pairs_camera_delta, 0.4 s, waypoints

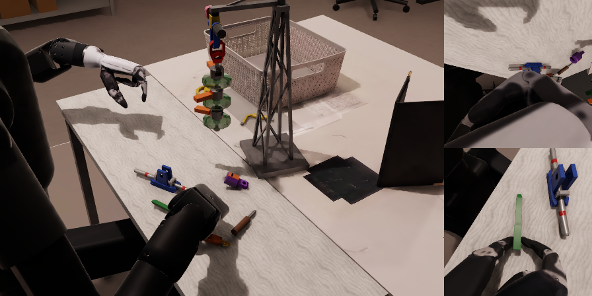R -85 129 968, -53 46 72, 53 -49 70, 9, tips 6 100 168, 9 134 177, -12 101 122, -23 102 121, -37 101 123. L -214 -112 1158, 24 93 -29, 95 -29 -14, 39, tips 29 104 164, 31 166 168, 30 111 106, 50 114 101, 65 118 97. Camera 683, -1 -82 -58

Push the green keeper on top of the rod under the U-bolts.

R: position x=+62 y=-36 z=+33 rotation rx=+0.3 ry=-1.5 rz=-2.1 grip=-9 thumb thumb_x=+0 thumb_y=+0 thumb_z=+0 index index_x=+0 index_y=+0 index_z=+0 middle middle_x=+0 middle_y=+0 middle_z=+0 | L: position x=+0 y=+0 z=+0 rotation rx=+0.0 ry=+0.0 rz=+0.0 grip=+6 thumb thumb_x=+0 thumb_y=+1 thumb_z=+0 middle middle_x=+0 middle_y=+0 middle_z=+0
